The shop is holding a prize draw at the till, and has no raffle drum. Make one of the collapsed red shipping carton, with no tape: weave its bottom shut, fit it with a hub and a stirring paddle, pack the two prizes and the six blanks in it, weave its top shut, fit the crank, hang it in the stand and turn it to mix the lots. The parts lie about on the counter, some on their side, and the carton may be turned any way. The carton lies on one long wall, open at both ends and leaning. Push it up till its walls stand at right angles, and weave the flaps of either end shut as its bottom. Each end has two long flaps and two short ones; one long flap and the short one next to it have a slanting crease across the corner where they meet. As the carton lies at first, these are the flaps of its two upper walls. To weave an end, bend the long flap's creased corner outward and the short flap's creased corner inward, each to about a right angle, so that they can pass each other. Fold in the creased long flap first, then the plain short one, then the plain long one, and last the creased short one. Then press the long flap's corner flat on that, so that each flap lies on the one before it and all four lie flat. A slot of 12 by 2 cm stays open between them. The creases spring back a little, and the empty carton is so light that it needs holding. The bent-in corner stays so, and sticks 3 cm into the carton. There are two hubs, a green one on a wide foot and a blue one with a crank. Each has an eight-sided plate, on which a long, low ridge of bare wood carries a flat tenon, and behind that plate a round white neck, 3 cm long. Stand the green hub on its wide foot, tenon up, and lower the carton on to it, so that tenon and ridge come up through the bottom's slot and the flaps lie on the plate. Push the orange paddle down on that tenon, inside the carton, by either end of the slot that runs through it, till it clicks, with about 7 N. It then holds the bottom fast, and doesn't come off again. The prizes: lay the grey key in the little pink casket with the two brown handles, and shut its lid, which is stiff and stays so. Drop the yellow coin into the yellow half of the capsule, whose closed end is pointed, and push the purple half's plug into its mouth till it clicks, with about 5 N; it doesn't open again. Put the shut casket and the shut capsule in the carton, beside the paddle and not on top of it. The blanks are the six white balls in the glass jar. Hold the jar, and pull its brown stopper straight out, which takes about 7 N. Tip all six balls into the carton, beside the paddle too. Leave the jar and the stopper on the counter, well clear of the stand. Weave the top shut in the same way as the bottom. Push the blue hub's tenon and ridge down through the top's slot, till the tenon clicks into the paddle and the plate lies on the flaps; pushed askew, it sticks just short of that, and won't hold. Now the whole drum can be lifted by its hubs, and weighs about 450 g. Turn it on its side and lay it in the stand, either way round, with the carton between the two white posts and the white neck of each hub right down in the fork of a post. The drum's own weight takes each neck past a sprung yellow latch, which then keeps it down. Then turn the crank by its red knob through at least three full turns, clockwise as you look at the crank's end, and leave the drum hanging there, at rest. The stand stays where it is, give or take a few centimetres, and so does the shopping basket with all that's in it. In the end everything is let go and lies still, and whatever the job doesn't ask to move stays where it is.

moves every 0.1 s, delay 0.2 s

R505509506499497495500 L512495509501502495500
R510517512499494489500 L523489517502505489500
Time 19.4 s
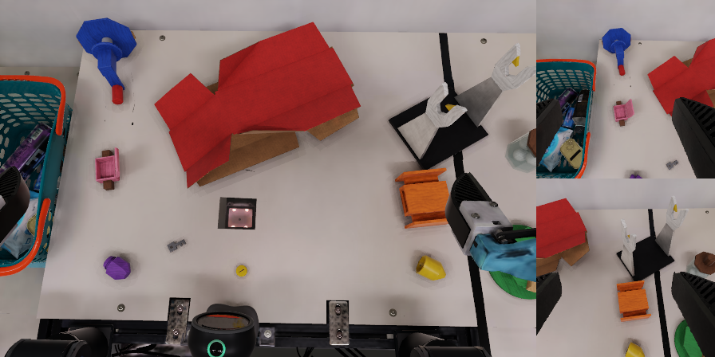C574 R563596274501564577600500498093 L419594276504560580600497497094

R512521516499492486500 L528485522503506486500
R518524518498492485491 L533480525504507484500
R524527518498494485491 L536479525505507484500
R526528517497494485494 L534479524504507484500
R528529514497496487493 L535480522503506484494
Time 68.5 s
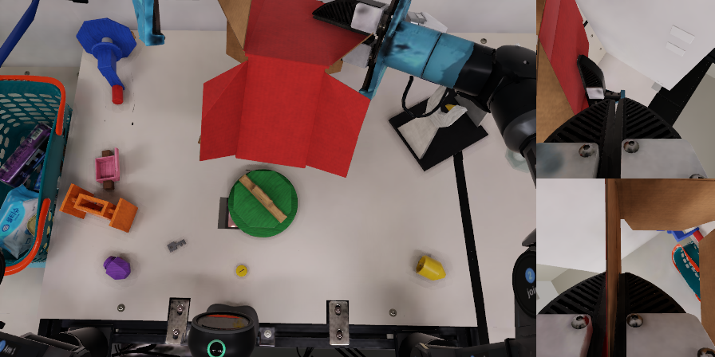C574 R514612337415516549485583447003 L491581332583539541513417554000

L499514525
L499518531
L500524534
L500526533
L501521525
L496526511
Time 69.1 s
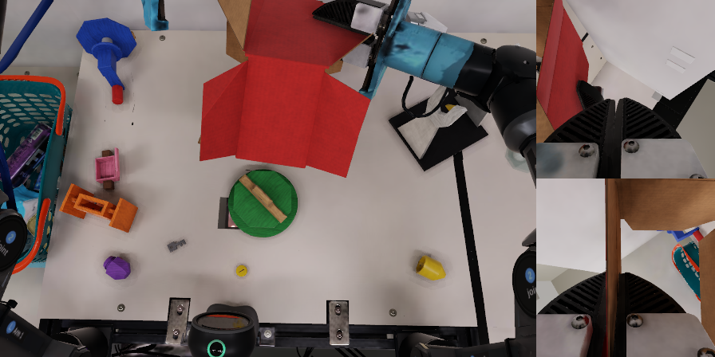C574 R514612337415516549485583447003 L489588343582540542513417554000

L492531499
L493524496
L491522492
L489524487502500499500
L493519488
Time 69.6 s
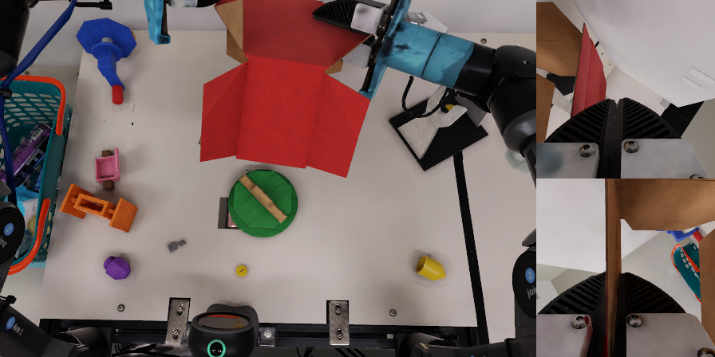C574 R514612337414516549486584447003 L486601345582541540514418555000

L499522488
L503526487
L511527485
L519526485
L527519487
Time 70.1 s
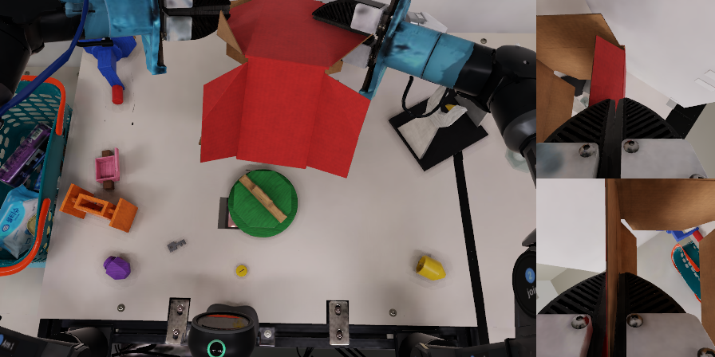C574 R514612337414516549486584447003 L483611340582540540514417555000

L531514488
L509510496
L487509501
L473508505
L467514511
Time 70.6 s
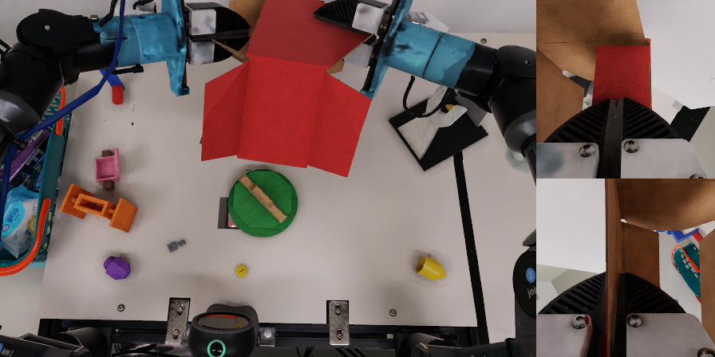C574 R515612337415517550485584447003 L489617337582540542514417553000

L467519516
L475519515
L483520519
L488522523
L493523524
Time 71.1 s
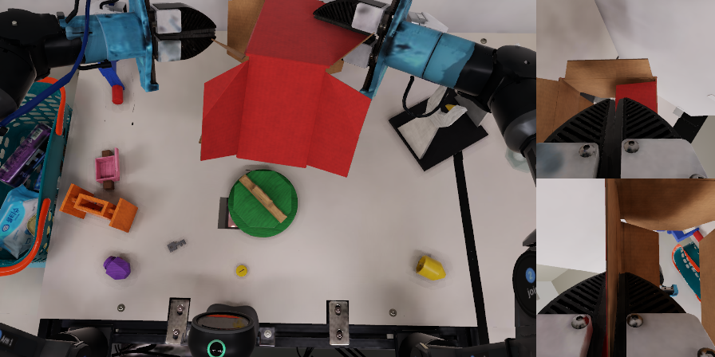C574 R515612337415516549485583447003 L475624343581541542514417554000

L499526526
L504526529
L506522527
L517519521
L528515516
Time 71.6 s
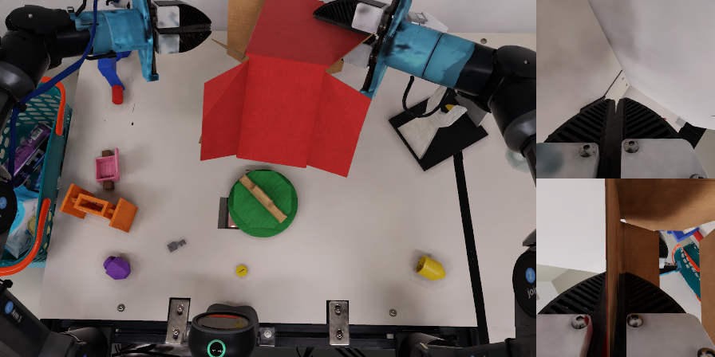C574 R515612337415516549485583447003 L473635354581541541514417555000

L534506505
L534499495
L520489482
L507482472
L502477467
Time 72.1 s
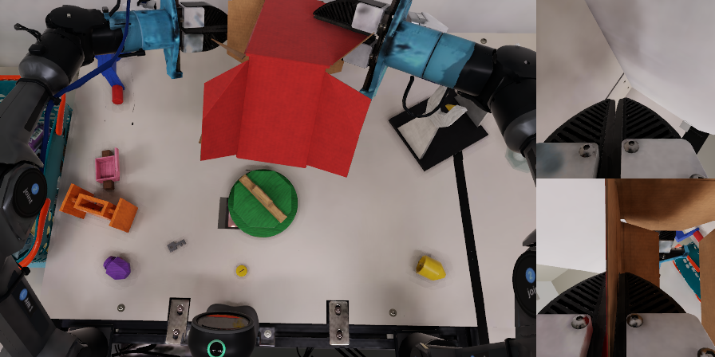C574 R515612337415516549485583447003 L482640356582541540514417555000

L503475467
L512479469
L520482471
L528488477
L532492482
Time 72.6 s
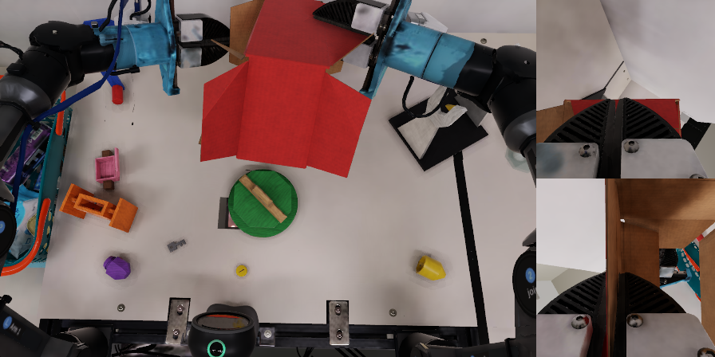C574 R514612337414516549485583447003 L483632345582541541514417554000

L512495484
L489497486
L471499487
L464503483
L464506480
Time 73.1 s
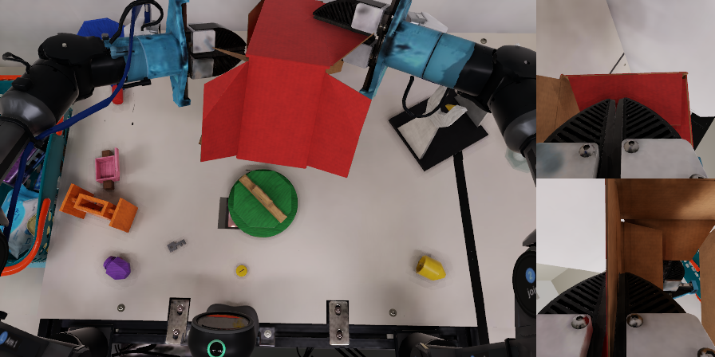C574 R514612337414516549485583447003 L486630339582541541514417554000

L471508478
L480508477
L489507477
L494506479
L496505483500501499500
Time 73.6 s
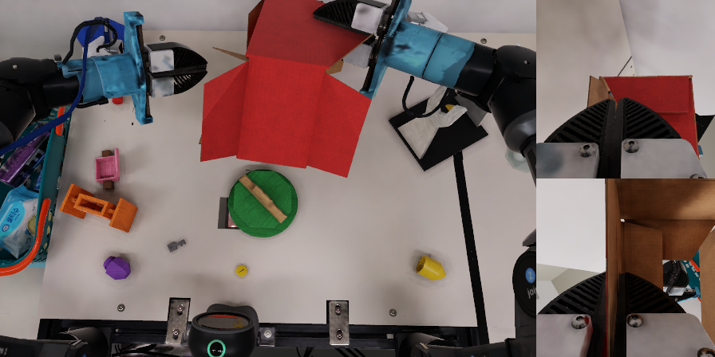C574 R515612337414516549485583447003 L471634332581541542514417554000

L497504486
L498502488
L499502489
L499502489
L499502489
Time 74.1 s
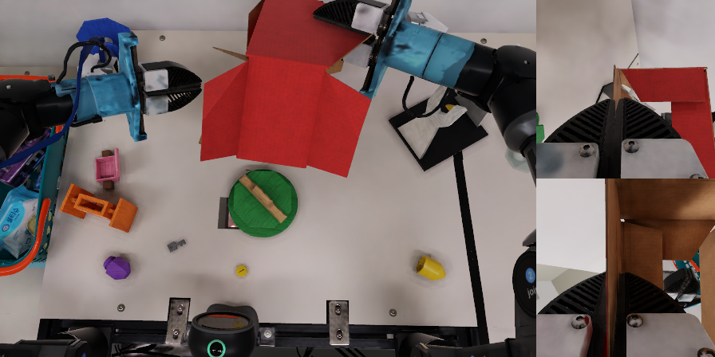C574 R515612337415516549485583447003 L469636327581542541515417554000

L499501490
L500500492
L501498495
L502498496
L503497496
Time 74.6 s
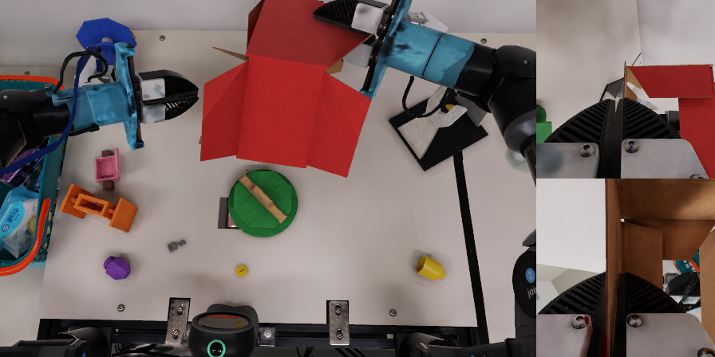C574 R515612337415516549485583447003 L468638324581542541515417554000

L503498496
L503498496
L502498497
L501499499
hold
hold
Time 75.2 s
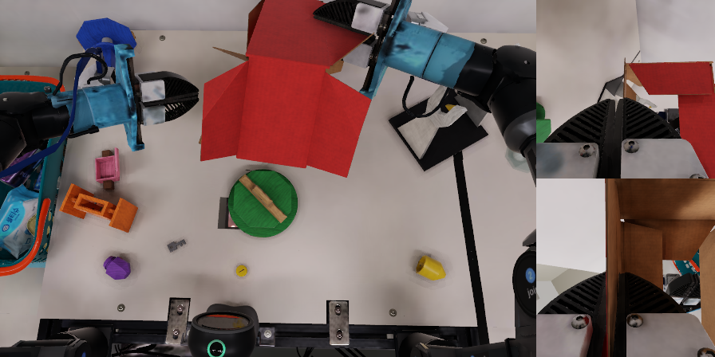C574 R515612337415516549485583447003 L468637323582541541514417554000

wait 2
L502511490
L504522480
L505527476
L513526478502500501500
L522523480503501502500
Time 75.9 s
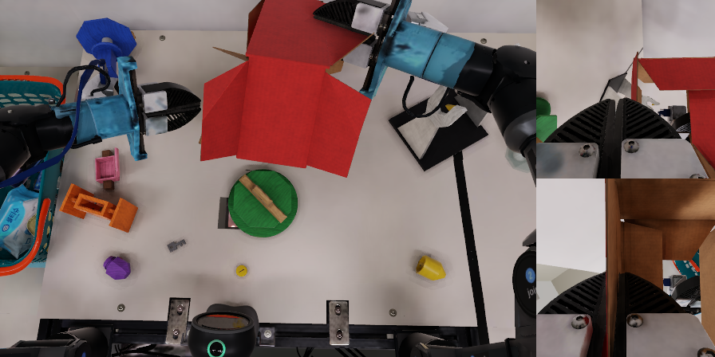C574 R515612337415516549485583447003 L469641319583540540513417555000

L529513487503501503500
L530504493502501503500
L519488507501499501500
L507476516500497500500
L502467525500496499500
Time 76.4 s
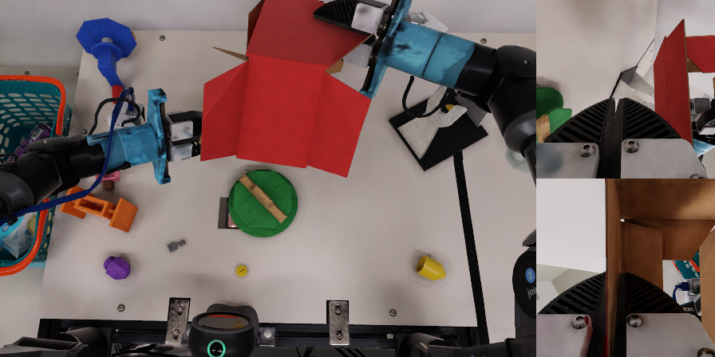C574 R515612337415516549485583447003 L478647312583540539515417553000

L503464526
L511468523
L517471521
L524477516
L528483513
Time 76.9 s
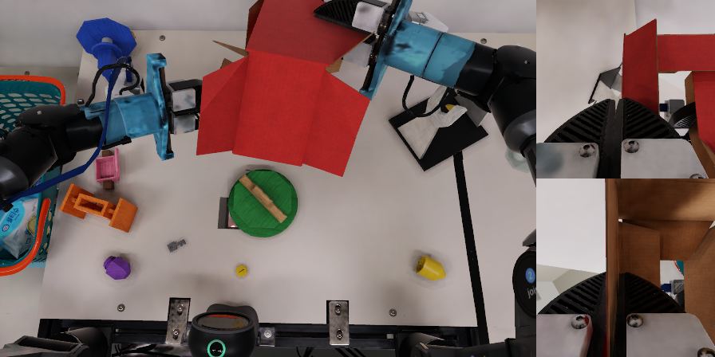C574 R515611337415516550484583447003 L481635320583538541512416553000

R499501498 L529488509
R497501498 L530490507
R496501497 L523492504
R495501496 L516493502
R495500497 L496493497
